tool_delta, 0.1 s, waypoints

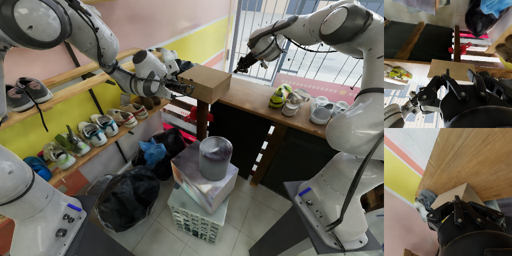R 288 493 1075, -53 77 35, 5 44 -90, 0. L -78 489 840, 39 75 53, -85 6 53, 60. Camera 624, -2 69 73, 100 2 0

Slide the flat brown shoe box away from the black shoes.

R496480529504488493501 L477479547502492506501
